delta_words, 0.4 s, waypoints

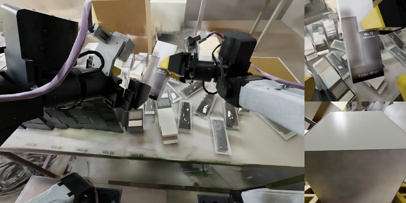R 31 267 345, -96 7 28, 22 80 55, 47. L -63 234 259, 55 51 66, 77 -1 -64, 94. Camera 550, -3 78 63, 100 4 0

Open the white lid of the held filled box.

R right 8 down 20 near 6 tipaway 20 ccw 7 tipright 7 close 4 L right 11 down 6 away 6 tipnear 2 cw 22 tipleft 1 open 1
